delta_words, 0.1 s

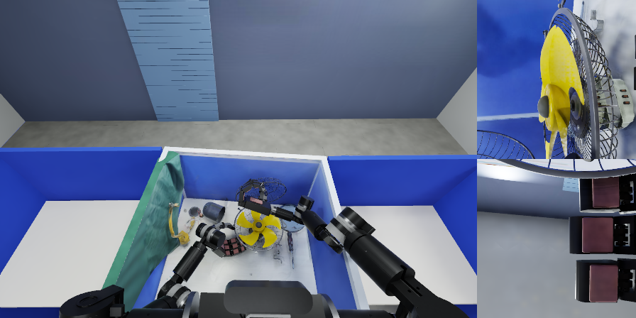R 75 983 723, -36 15 92, -58 -81 -10, 10, tips -19 93 161, -35 107 137, -40 120 108, -37 139 83. L -20 1314 581, 28 38 88, -64 -61 46, 82, tips -28 -96 159, -3 -182 188, -10 -205 163, -12 -221 133. Camera 1421, 0 75 66, 100 1 0

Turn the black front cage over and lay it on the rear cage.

R right 0 close 1t499500500i500500500m500500500r500500500 L right 9 up 1 away 4 cw 1 close 1t500500500i500500500m500500500r500500500
